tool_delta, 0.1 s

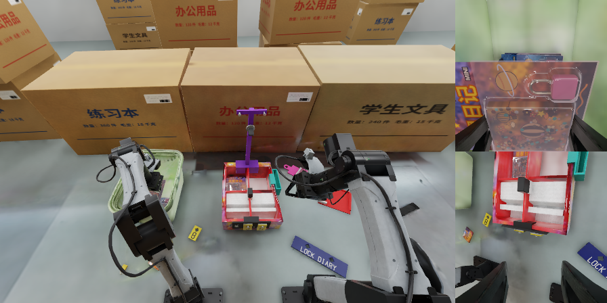R 200 527 312, -43 87 26, 90 41 11, 51. L -322 655 410, -6 99 11, 100 7 -5, 68. Camera 822, -2 73 68, 100 2 0

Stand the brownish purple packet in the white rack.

R485458518525488489499 L514502457508515500488
